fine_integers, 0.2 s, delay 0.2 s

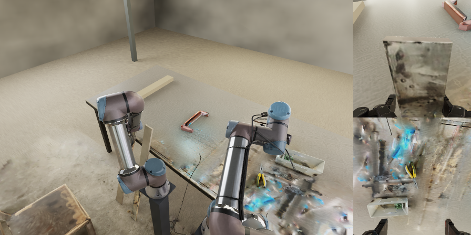R 373 -261 478, 49 0 -87, -2 100 -1, 87. L 274 700 108, 68 1 -74, -13 -98 -13, 71. Camera -516 -347 1220, 62 48 -62, 61 -79 0
37280,-26066,47750,-316,26308,-37,8741,27389,70037,10828,-28456,2568,-11043,7075

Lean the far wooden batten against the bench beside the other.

37281,-26067,47753,-316,26308,-38,8756,28151,69990,10279,-28643,2553,-10818,3805
